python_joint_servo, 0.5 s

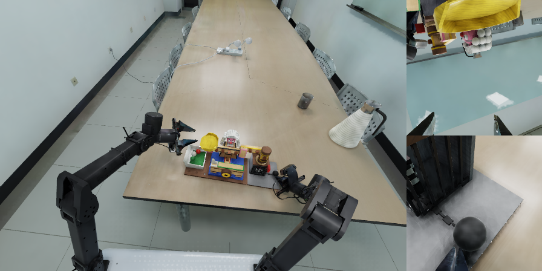R joints -40 110 55 -3 -53 -55, 384 -449 27, 74 42 -52, 50 -87 2, 0. L joints -24 112 98 -12 45 -145, 446 -29 257, 29 -91 -30, 95 21 25, 47. Camera -64 -69 820, 67 0 -74, 2 -100 2
right.servo_j([-0.706, 1.919, 0.952, -0.048, -0.929, -0.960])
right.gripper.move(0.000)
left.servo_j([-0.425, 1.953, 1.719, -0.202, 0.793, -2.535])
left.gripper.move(0.047)

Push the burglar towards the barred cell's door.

right.servo_j([-0.775, 1.749, 0.881, -0.229, -0.984, -1.066])
right.gripper.move(0.049)
left.servo_j([-0.456, 1.861, 1.602, -0.137, 0.683, -2.154])
left.gripper.move(0.058)
